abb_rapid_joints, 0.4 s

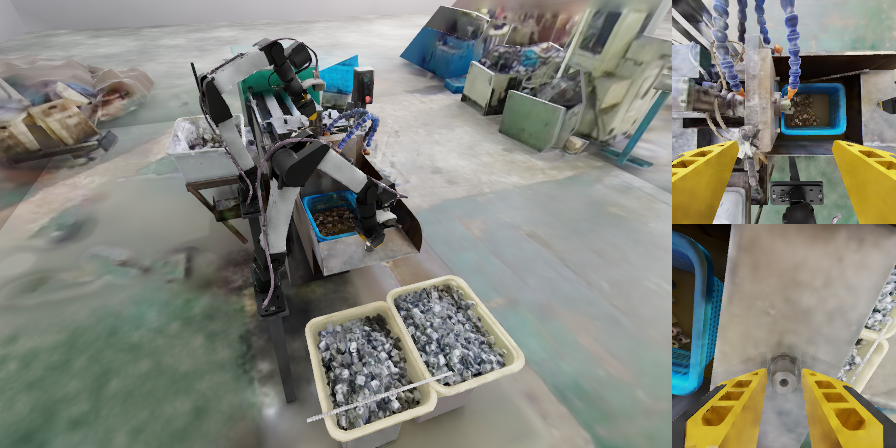R joints 13 108 65 -36 1 -4, 358 -146 757, 18 4 -98, 30 -95 2, 33. L joints 13 76 97 -84 7 12, 272 274 1058, 48 -1 -88, 0 -100 1, 94. Camera 0 -864 1490, 24 73 -64, 95 -31 0
T_ROB_R: MoveAbsJ [13.0,108.5,64.7,-35.5,0.9,-4.3], vmax, fine, tool0;
T_ROB_R: g_MoveTo 32.6;
T_ROB_L: MoveAbsJ [12.8,75.7,97.0,-83.5,6.9,11.6], vmax, fine, tool0;
T_ROB_L: g_MoveTo 94.0;

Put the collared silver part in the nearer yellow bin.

T_ROB_R: MoveAbsJ [12.7,110.2,63.8,-34.9,0.2,-4.5], vmax, fine, tool0;
T_ROB_R: g_MoveTo 56.3;
